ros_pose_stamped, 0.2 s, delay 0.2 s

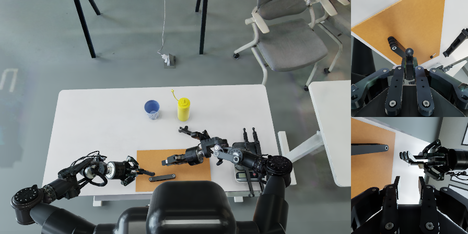R 300 46 168, -10 86 -50, -16 48 86, 34. L 276 169 113, 13 -65 -75, 90 -24 37, 14. Camera 34 -2 1272, 41 1 -91, 0 -100 -1
right_pose: {position: {x: 0.3001, y: 0.0464, z: 0.1680}, orientation: {x: 0.094, y: -0.861, z: -0.500, w: 0.003}}
right_gripper: {position: 0.0338}
left_pose: {position: {x: 0.2757, y: 0.1694, z: 0.1127}, orientation: {x: 0.775, y: 0.523, z: -0.136, w: 0.329}}
left_gripper: {position: 0.0143}

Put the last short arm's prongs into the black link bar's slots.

right_pose: {position: {x: 0.2837, y: 0.0137, z: 0.1295}, orientation: {x: -0.261, y: -0.863, z: -0.406, w: 0.148}}
right_gripper: {position: 0.0352}
left_pose: {position: {x: 0.2435, y: 0.2146, z: 0.0549}, orientation: {x: 0.650, y: 0.712, z: -0.162, w: 0.213}}
left_gripper: {position: 0.0000}
